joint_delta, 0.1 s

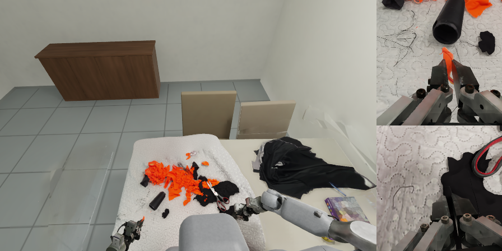R joints -107 -12 48 120 40 -11 -42, 302 -196 34, 1 53 -85, 100 0 1, 9. L joints 129 -60 -75 -137 -36 22 28, 289 318 84, 76 -30 -58, -37 -93 0, 8. Camera -57 47 1202, 69 0 -72, -3 -100 -2

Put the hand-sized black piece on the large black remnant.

R560589478523433464432491 L500500500500500500500492
